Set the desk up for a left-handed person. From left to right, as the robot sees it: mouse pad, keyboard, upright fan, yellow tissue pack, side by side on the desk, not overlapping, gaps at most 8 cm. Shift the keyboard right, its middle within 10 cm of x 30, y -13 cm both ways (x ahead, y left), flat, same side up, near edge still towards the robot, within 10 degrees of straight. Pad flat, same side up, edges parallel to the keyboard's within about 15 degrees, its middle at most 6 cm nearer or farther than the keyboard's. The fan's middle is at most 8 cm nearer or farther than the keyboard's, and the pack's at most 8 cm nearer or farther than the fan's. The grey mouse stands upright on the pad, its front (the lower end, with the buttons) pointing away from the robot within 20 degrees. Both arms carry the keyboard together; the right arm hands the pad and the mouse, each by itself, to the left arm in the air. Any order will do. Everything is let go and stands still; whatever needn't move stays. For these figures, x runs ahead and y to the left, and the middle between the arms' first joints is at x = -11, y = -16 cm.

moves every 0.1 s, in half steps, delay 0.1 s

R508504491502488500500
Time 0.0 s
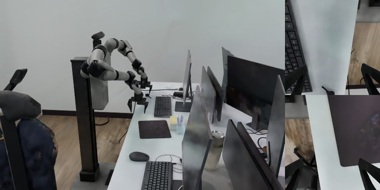C520 R490678644497600500599503487089e434589596 L500678738498600501400498508089e455589796

R513508482502476500500 L496500497
R523512462500462502494 L496500497
R529516452500450502494
R532520447502444502491
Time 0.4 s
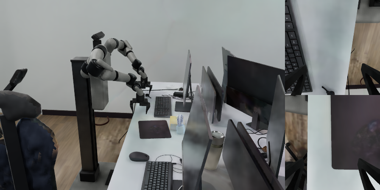C520 R494680642495600502599505511085e433587596 L500678738498600501400498508089e455589796

R534518445502440502495e504496501
R536520446502440502493e516504503
R534522449504440503495
R538518458504438501492
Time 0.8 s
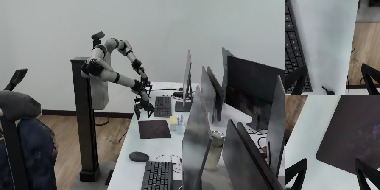C520 R501684631493600502585505552075e434587596 L500678738498600501400498508089e455589796

R539522454504438503495
R530530459505438505493
R531532463506438503495
R535528464506438503492
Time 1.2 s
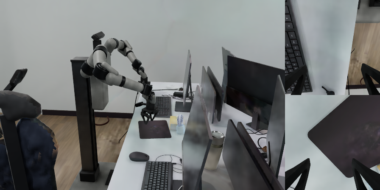C520 R509686620491600501552504585066e442594598 L500678738498600501400498508089e454589796

R535528466505438505495
R532528471508442503493
R526530478508448503500
R513530486505462505500
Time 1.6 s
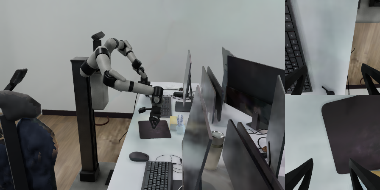C520 R518688611491600498510503599056e454605603 L500678738498600501400498508089e454589796

R502530498505474507500
R497522506505486505500
R499508504
hold
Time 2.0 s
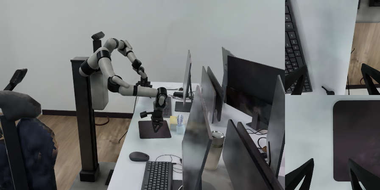C520 R519693609487599499495500600055e458614607 L500678738498600501400498508089e454589796

hold
hold
hold
hold
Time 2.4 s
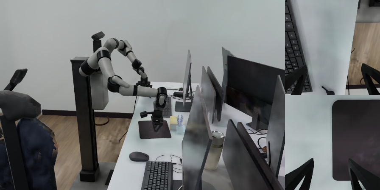C520 R519693610487599500494499600055e458614607 L500678738498600501400498508089e454589796

hold
hold
R504520503499500494500
R508540503500500488500
R502562500501500486500
